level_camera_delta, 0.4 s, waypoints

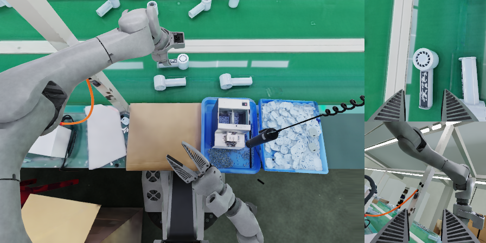R -22 558 66, -68 -34 65, 73 -39 56, 58. L -73 669 506, 10 92 39, 9 38 -92, 65. Camera 792, -1 96 29, 100 1 0

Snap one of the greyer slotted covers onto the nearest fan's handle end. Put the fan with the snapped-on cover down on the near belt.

done
